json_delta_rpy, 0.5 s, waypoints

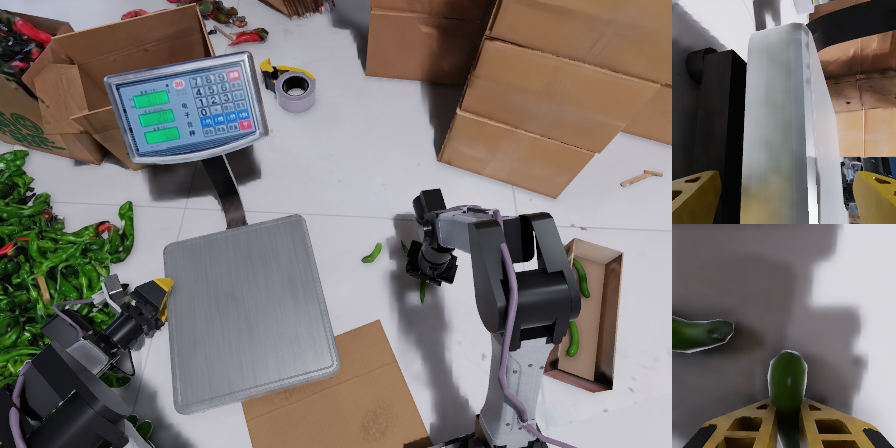R 347 -233 14, -2 0 -100, -61 -79 1, 9. L 448 295 82, 62 -75 -23, -2 -31 95, 68. Camera 97 23 896, 44 -11 -89, -28 -96 -2

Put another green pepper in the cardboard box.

{"right": {"position": {"x": -1.3, "y": 0.5, "z": 64.7}, "rotation": {"roll": -0.1, "pitch": 0.2, "yaw": 0.1}, "grip": 0.06}, "left": {"position": {"x": -0.1, "y": -0.1, "z": -0.1}}}
